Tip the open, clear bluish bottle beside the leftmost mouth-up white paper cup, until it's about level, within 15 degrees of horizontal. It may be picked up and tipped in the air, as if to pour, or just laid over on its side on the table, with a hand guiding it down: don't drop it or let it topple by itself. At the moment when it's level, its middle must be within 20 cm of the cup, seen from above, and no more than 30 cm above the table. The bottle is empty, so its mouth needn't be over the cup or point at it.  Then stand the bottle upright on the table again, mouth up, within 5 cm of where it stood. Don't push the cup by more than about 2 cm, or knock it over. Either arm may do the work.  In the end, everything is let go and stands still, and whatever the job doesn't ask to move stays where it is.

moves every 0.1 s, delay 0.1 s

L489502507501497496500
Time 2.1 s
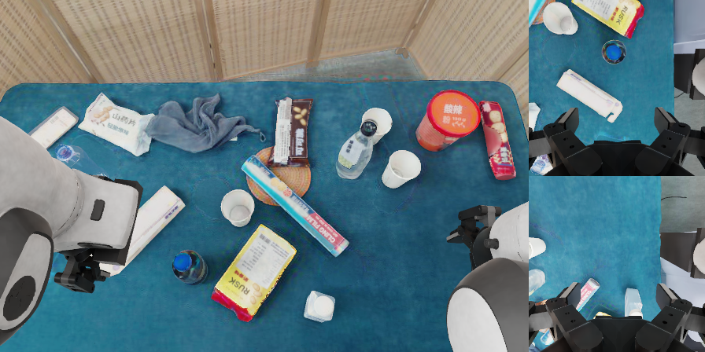C568 R571639266500600497491497400085e558554150 L446640278499600499489499401085e433554161

L477505515501494491500
L466508522501492488500
L459512526501491487500
L458514528500492486500
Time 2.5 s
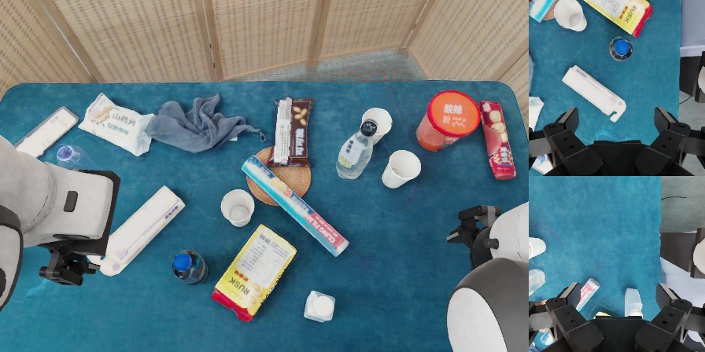C568 R571639266500600497491497400085e558554150 L440640281505600502495502400085e432554162

L471512523499495489500
L473512525499495489500
L472512528500495489500
L467513531500494488500
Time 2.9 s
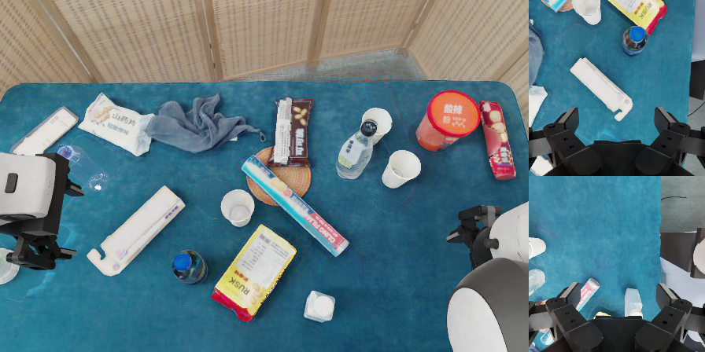C568 R571639266500600497491497400085e558554150 L430643286515599504502504400085e431552167

L472511525500495490500
L469512526500495490500
L469513528500495490500
L465514531501494488500
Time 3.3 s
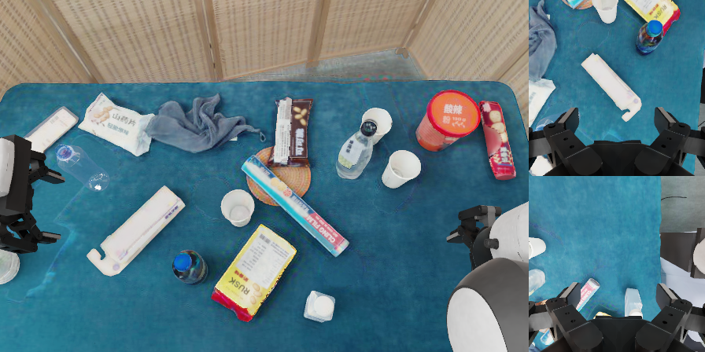C568 R571639266500600497491497400085e558554150 L421645293524597507509505401085e429549176

L471513525500496491500
L469515527500495491500
L469516529500495490500
L466517533501494489500
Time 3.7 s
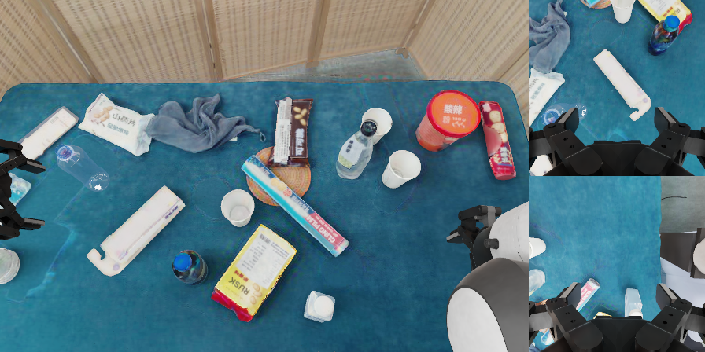C568 R571639266500600497491497400085e558554150 L411648299533594511517505402085e428547187

L472515527500496491500
L471517529500496491500
L473518530500496490500
L470519533500495488500
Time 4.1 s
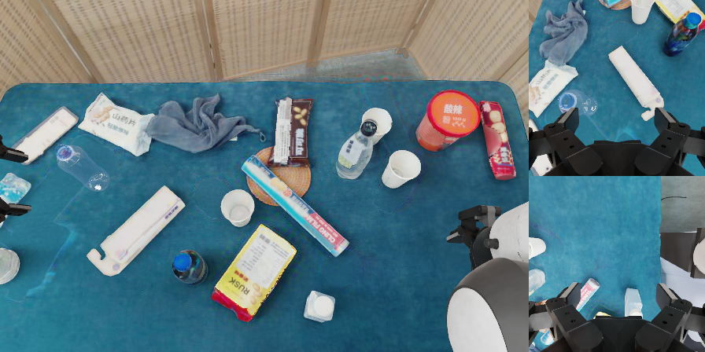C568 R571639266500600497491497400085e558554150 L403651306540591515524505403085e427547197

L475517527500497491500
L476521528500497491500
L480522528500497491500
L482523527500496490500
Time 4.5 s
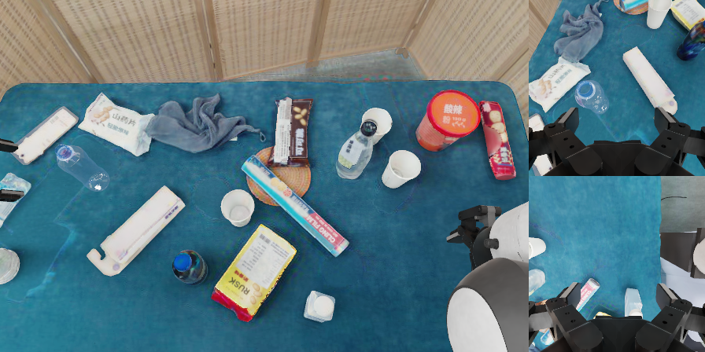C568 R571639266500600497491497400085e558554150 L395655314548586519531504405085e426549213

L481522524500497492500
L483520521500498493500
L489518517501498493500
L495515514501498493500
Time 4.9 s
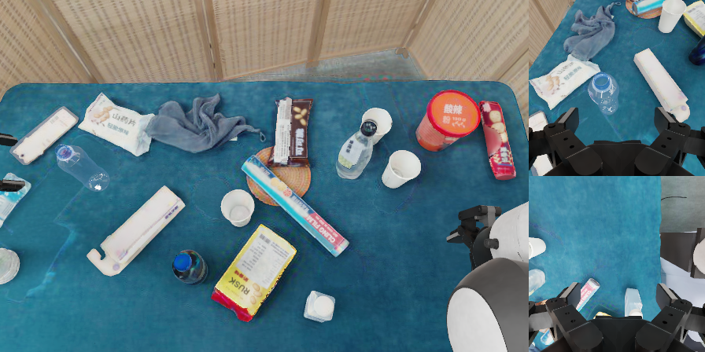C568 R571639266500600497491497400085e558554150 L391660319552583521535502406085e425552224

L499513511502498494500
L501511509502499494500
L502510508502499494500
L501510508502499494500
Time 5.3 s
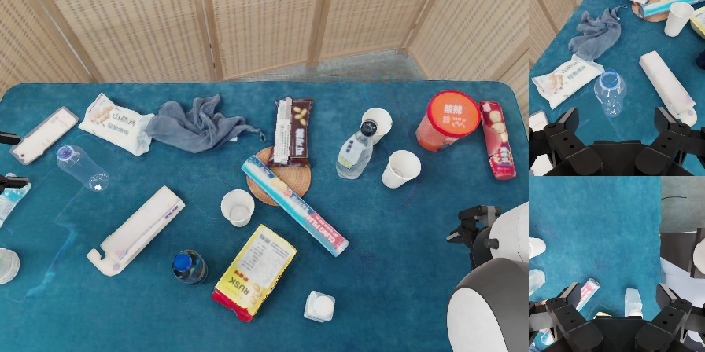C568 R571639266500600497491497400085e558554150 L390664322555580524539500408085e425554230

L501511509502499495500
L500509508502500496500
L500507506501501497500
L500505505501501497500
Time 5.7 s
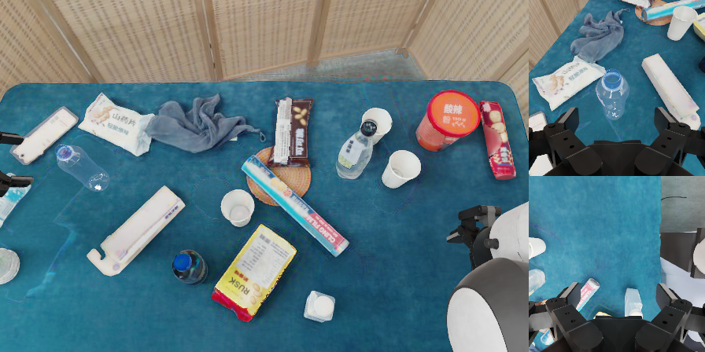C568 R571639266500600497491497400085e558554150 L390666323557578525540500409085e425555231

L500504505502501497500
L500503505502501497500
L500503504502501497500
L500504504501501497500
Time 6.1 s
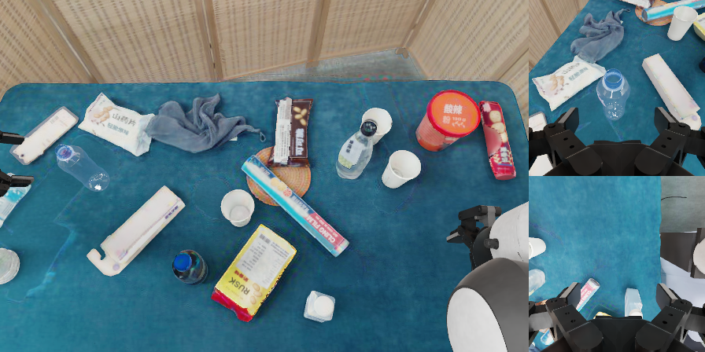C568 R571639266500600497491497400085e558554150 L390666323557578525541500409085e425555232

L501504504501501497500
L501504504
L500504504
L500504504
L500504504
L500504504
L509515509
L517527513
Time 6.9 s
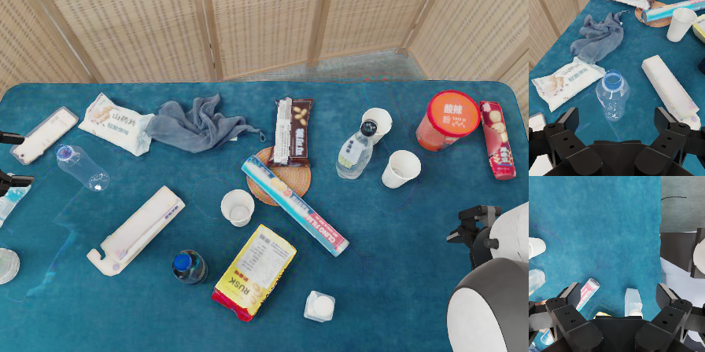C568 R571639266500600497491497400085e558554150 L391666324558577525540500409085e424556233

L517528512
L520534513
L521536514
L520533513
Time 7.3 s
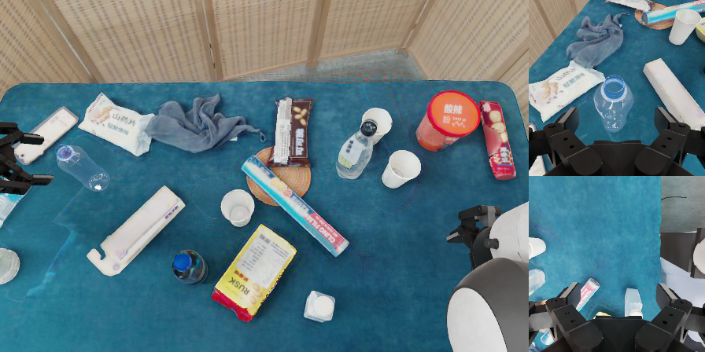C568 R571639266500600497491497400085e558554150 L397674327561576525540498408085e425558237

L521532512
L520531510
L516525507
L512519505501500503500
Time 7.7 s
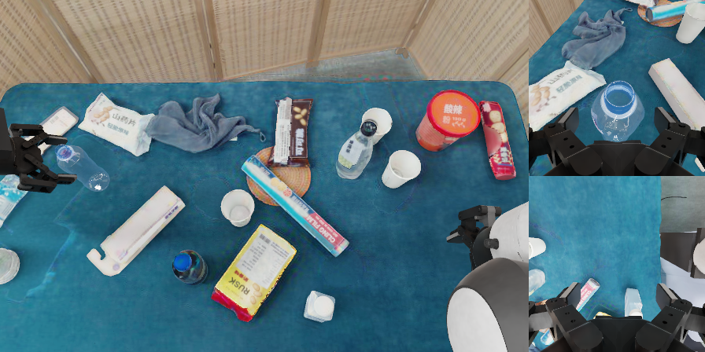C568 R571639266500600497491497400085e558554150 L403683331561575525539498408085e426562243

L507512503501500503500
L504507502502499503500
L502503501502499502460
L501502500501499502460
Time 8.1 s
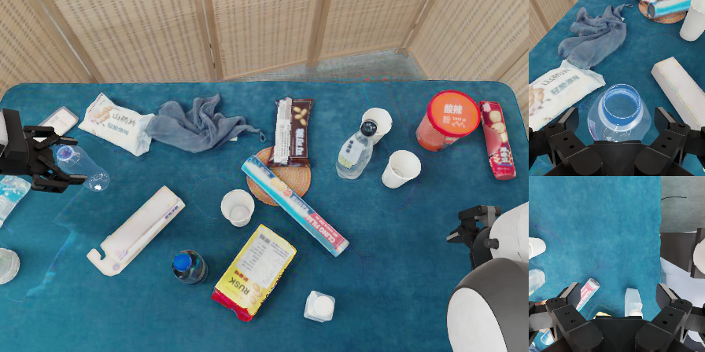C568 R571639266500600497491497400085e558554150 L405686332561576524539498408084e426563245

L502502499501499502460
L502502499501500502460
L502502499501500502460
L501503498501500502460
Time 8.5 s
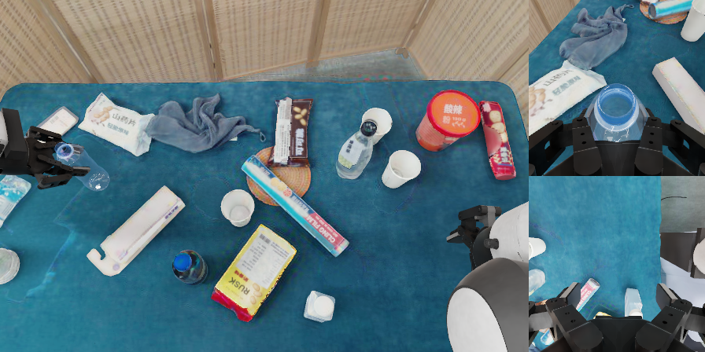C568 R571639266500600497491497400085e558554150 L405686332561576525539499408044e426563245

L502503498501500502460
L501503498501500502460
L501503498
L501503498
L502503498
L501503498
L501493498499499504490
L501483498498499507490
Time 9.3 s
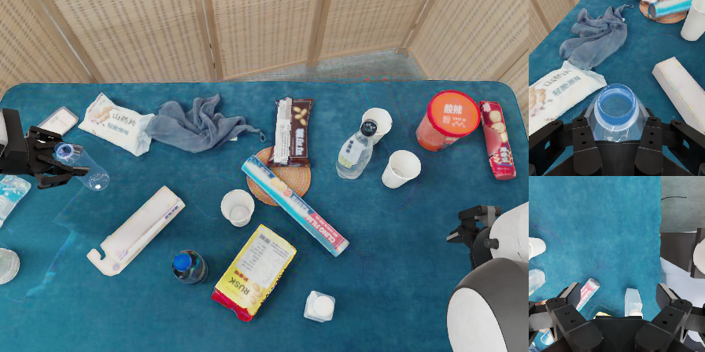C568 R571639266500600497491497400085e558554150 L405686332560576525539499408044e427563244

L507468495496499513490
L513453490493500518490
L523446484491500522490
L531445478490499524490
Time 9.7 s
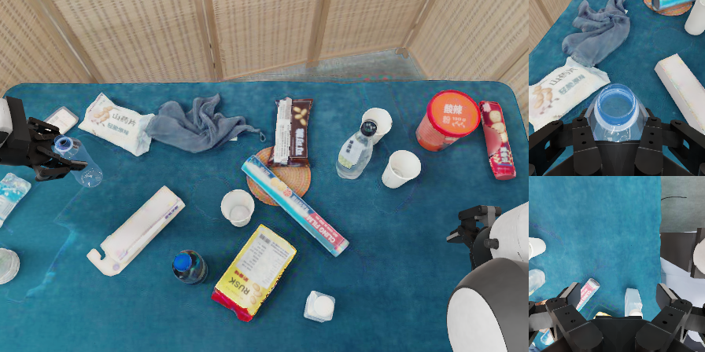C568 R571639266500600497491497400085e558554150 L405681334551584521539500408044e430560240

L539455471490499525490
L542467468491499525490
L532481472494499518490
L532489472495499517490
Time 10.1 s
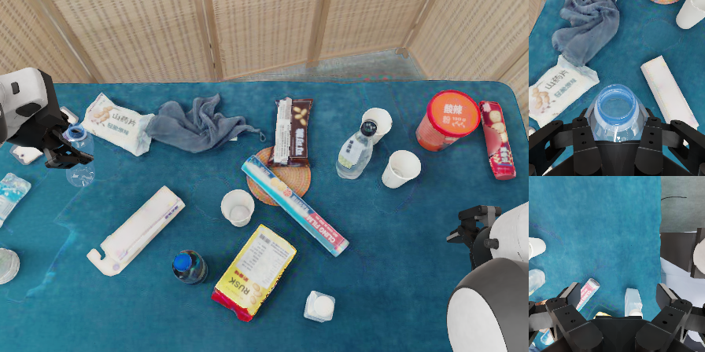C568 R571639266500600497491497400085e558554150 L414668331531595511539498408044e434552226

L531494472494499519490
L525496476495499517490
L533495478495500518490
L536495477495500519490
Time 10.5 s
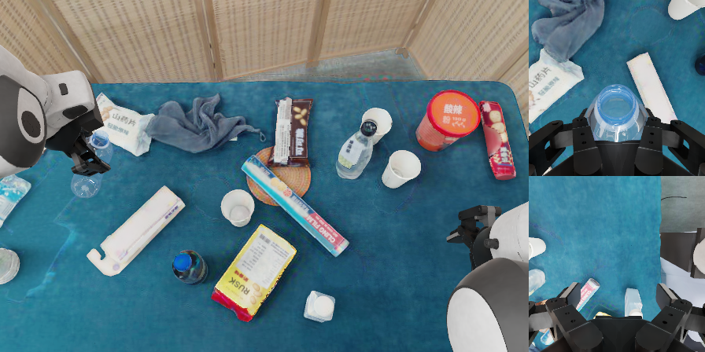C568 R571639266500600497491497400085e558554150 L424666325513599503540498408044e435549219

L532495478495500517490
L536494476494500518490
L535494474493500520490
L528493477494500518490
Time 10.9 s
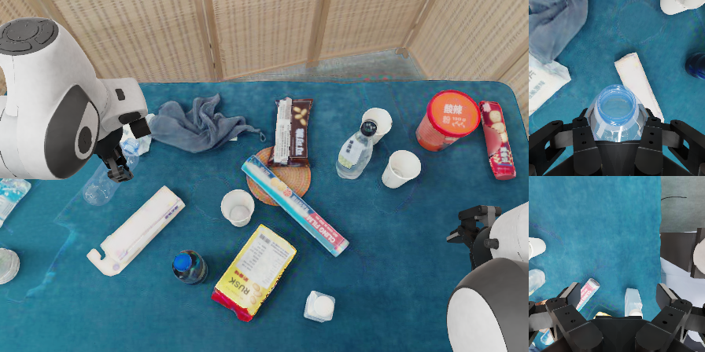C568 R571639266500600497491497400085e558554150 L436666320494600495539498408044e437549217

L530492479494500520490
L530491481494500522490
L522491487495500520490
L523493491495500520490
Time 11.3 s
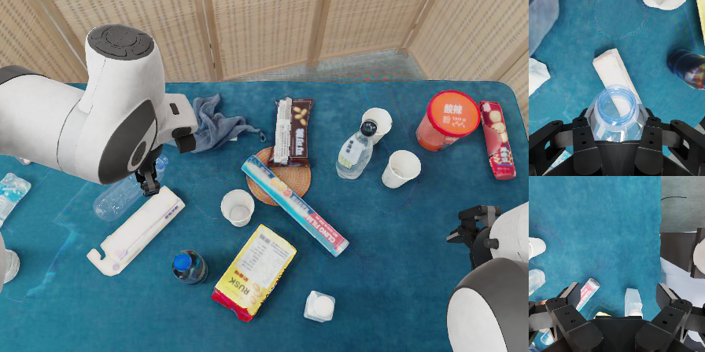C568 R571639266500600497491497400085e558554150 L447666312478597487540497408044e441549217

L519495495495500520490
L516497497496500520490
L510497502498500516490
L508497503498500516490
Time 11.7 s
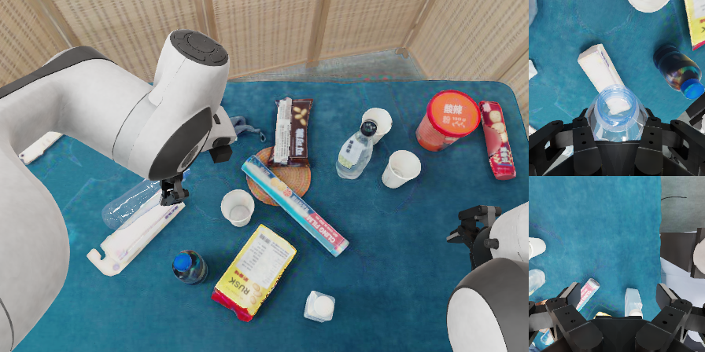C568 R571639266500600497491497400085e558554150 L455665307464591480540496408044e446550220

L505495503498500516490
L504494503498500516490
L505493504498501515490
L505494505499501515490
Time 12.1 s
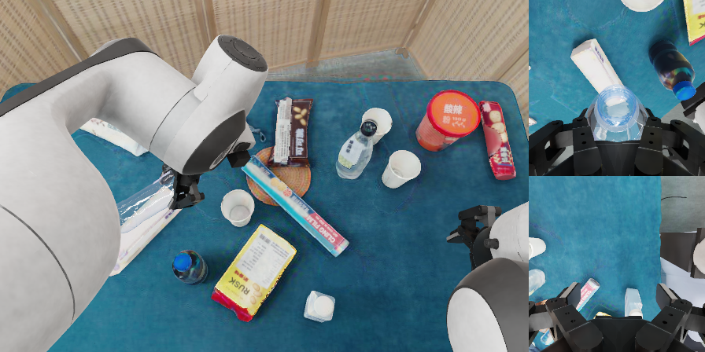C568 R571639266500600497491497400085e558554150 L459666306454585476540496409044e450552224

L502494506500501512490
L501494506500501514490
L501493505499501517490
L501492505499501517490
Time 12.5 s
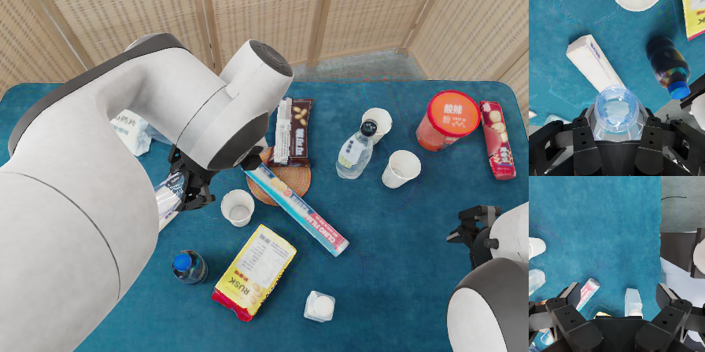C568 R571639266500600497491497400085e558554150 L461666305447580472540495409044e454554227

L502493507500501514490
L500494509502501510490
L497493510503501507490
L494491509503501506490
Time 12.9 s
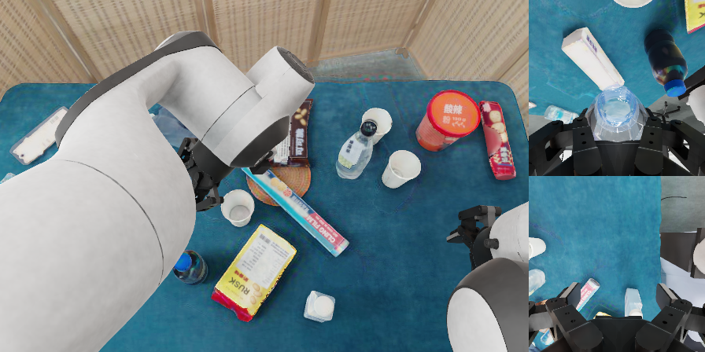C568 R571639266500600497491497400085e558554150 L462666304440574470540495409044e458557231

L494490508503501505490
L494490508503501505490
L494491508503501505490
L494491507503501505490
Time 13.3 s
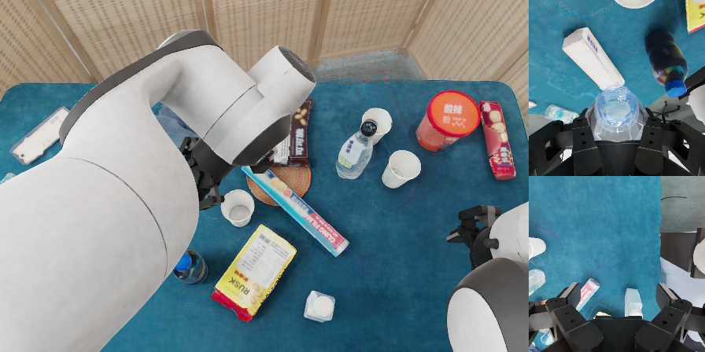C568 R571639266500600497491497400085e558554150 L463666304440574470540495409044e458557231

L494492507503501505490
L494492507503501505490
L494492507503501505490
L494492507503501505490
L494492507503501505490
L495493506503501504490
L498495504503501503490
L500497502
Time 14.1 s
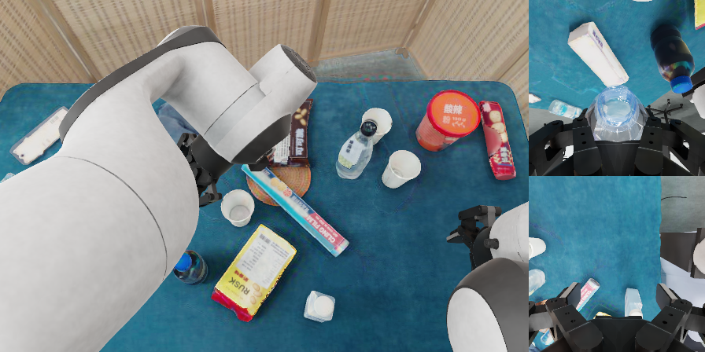C568 R571639266500600497491497400085e558554150 L461664306437572471540498408044e458557231

hold
hold
hold
hold
hold
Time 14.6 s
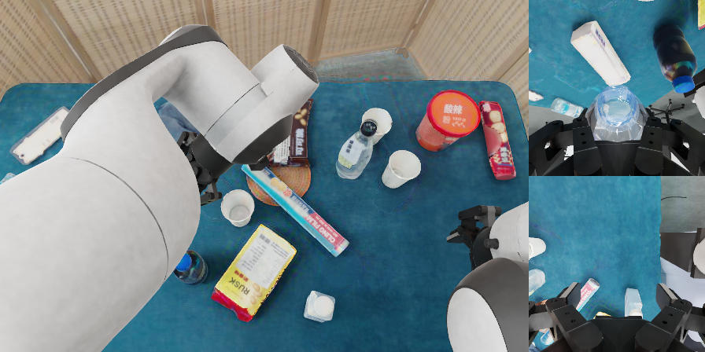C568 R571639266500600497491497400085e558554150 L461664306437572472540500408044e458557231

hold
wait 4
L496500501502499494490
L493501503505499488490
L485501507508500480490
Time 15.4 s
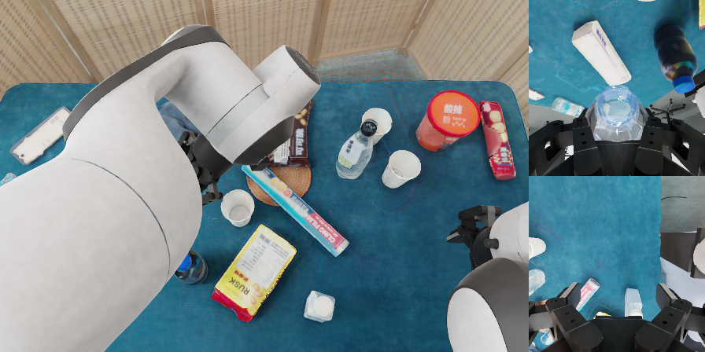C568 R571639266500600497491497400085e558554150 L461664307437573473539501408044e457557230

L477502506509500474490
L468501504509500469490
L463501503509499467490
L460501504510499467490
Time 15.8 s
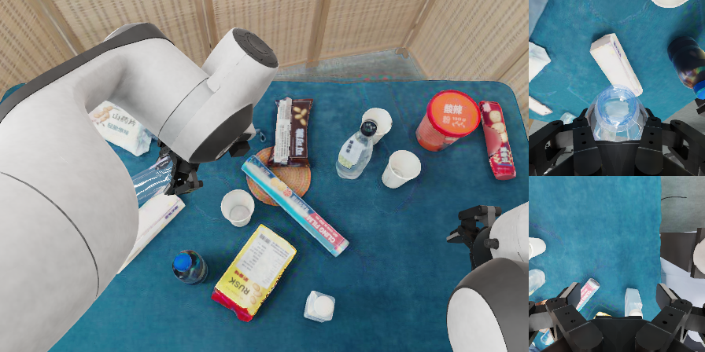C568 R571639266500600497491497400085e558554150 L454664313451585482539503408044e450553226

L461502505510500468490
L473503502508500475490
L475503504508500477490
L476503508509500477490
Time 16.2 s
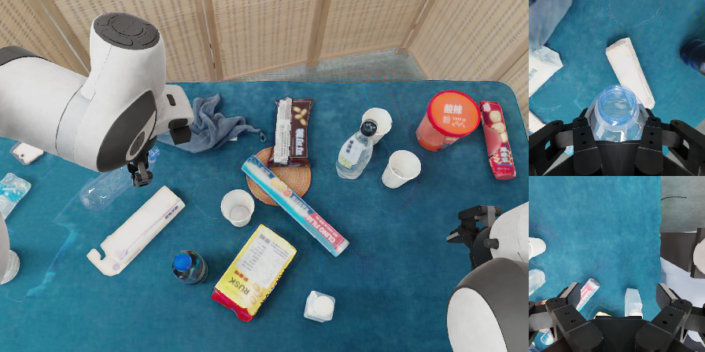C568 R571639266500600497491497400085e558554150 L440664317474596490540501408044e441549218

L479504509508501479490
L472503511509500478490
L468502512509500477490
L472500511509500479490
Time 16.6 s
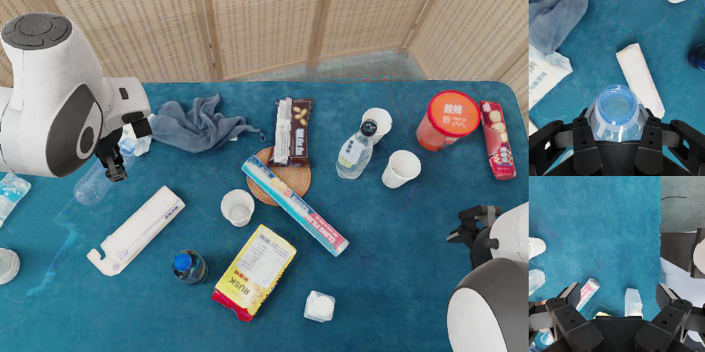C568 R571639266500600497491497400085e558554150 L432665321493600496539499408044e437549216

L467500513510499478490
L466501516511499477490
L471502516510499481490
L466506519511499481490
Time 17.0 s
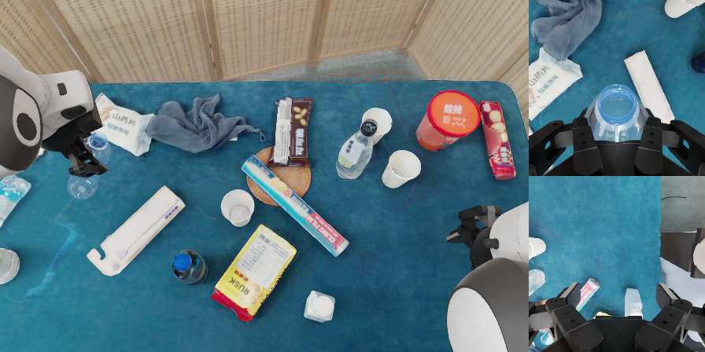C568 R571639266500600497491497400085e558554150 L424664323512599503539498408044e434549216

L464508524511499479490
L463513527512499476490
L460518527512499475490
L464527525511499476490
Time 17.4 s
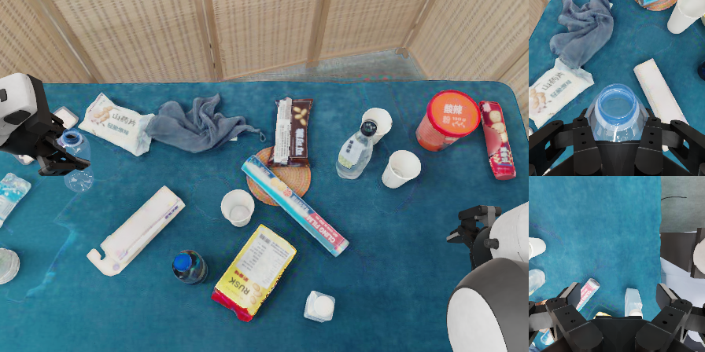C568 R571639266500600497491497400085e558554150 L414665327536592514539499408044e432550221

L470534523511499477490
L480543519509499482490
L488549517507499487490
L494539515505499492490
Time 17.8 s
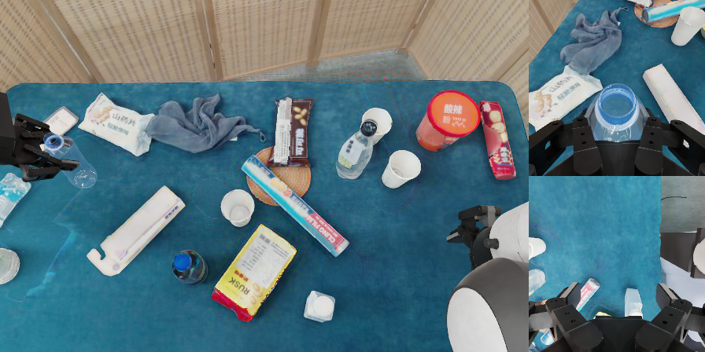C568 R571639266500600497491497400085e558554150 L406672329554581522539499408044e429555233

L498530514504499495490
L498521513504499497490
L497513512505498497490
L495510510505497498490
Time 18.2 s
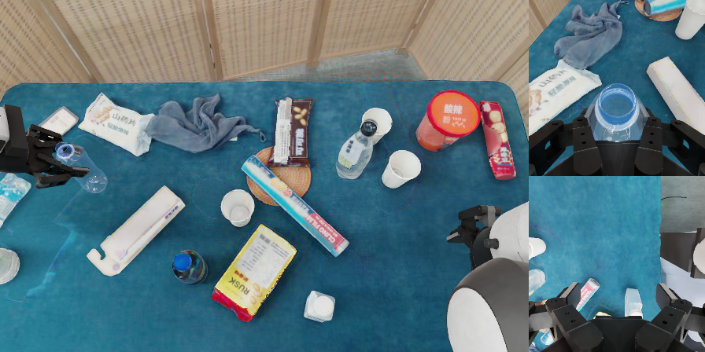C568 R571639266500600497491497400085e558554150 L406684331558579521538497407044e428561242

L494508509504497498490
L493508509504497498490
L494507509504497498490
L494506509504497498490
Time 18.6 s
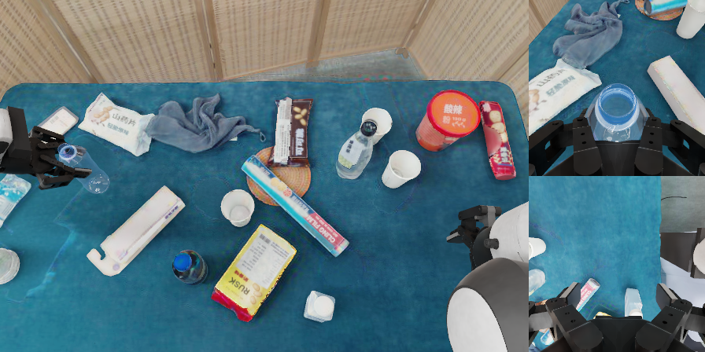C568 R571639266500600497491497400085e558554150 L406686331559578521538497407044e428562244

L494505509504497499540
L494505509504498499540
L494505509504498499540
L494505509504497499534
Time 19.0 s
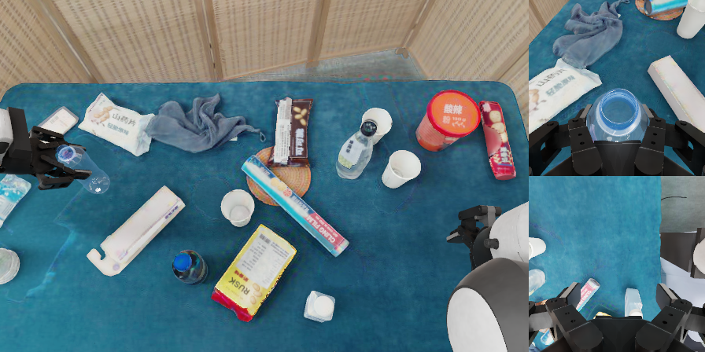C568 R571639266500600497491497400085e558554150 L406686331559578521538497407057e428562244

L493504509504497499522
L493504509504497499510
L493504509504497499500
L493504509504497499500
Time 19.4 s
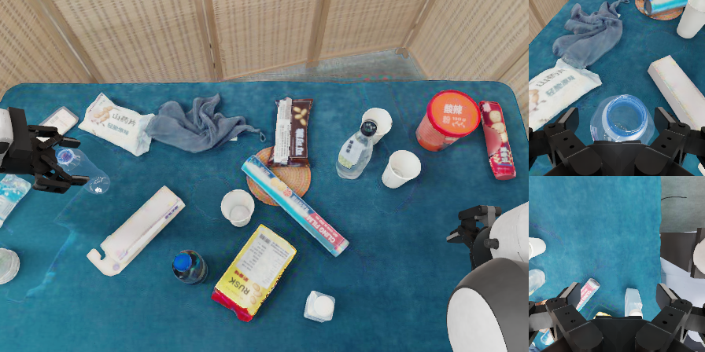C568 R571639266500600497491497400085e558554150 L407686331559578521537497407085e428562244

L493504509504497499500
L494505507503498499500
L495504505
L498503503
